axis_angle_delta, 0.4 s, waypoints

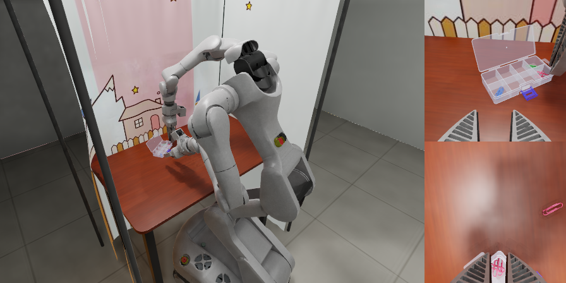R 533 -104 41, 3 3 -100, -94 35 -2, 17. L 420 27 68, 78 -10 -62, -12 -99 0, 37. Base. Camera -452 791 923, 50 -66 -56, -80 -60 0

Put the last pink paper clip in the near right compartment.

right position: 0.2 0.3 0.0; rotation: 0.89 -0.13 -0.44 0.4; gripper: 1.9
left rotation: 0.27 0.81 0.53 0.1; gripper: 3.8
